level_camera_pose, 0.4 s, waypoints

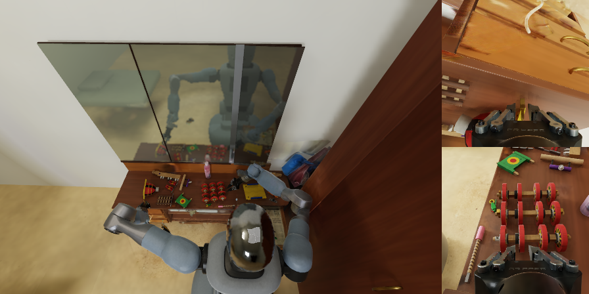R 52 1253 656, -61 79 -7, -12 0 99, 23. L -598 1322 582, -32 66 68, -91 -1 -42, 21. Camera 1340, 0 75 66, 100 0 0
R513813414439579493488500599023 L350831395468566568409499458021

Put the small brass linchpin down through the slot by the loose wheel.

R513813414439579493488500599022 L350831396468565569409500458000
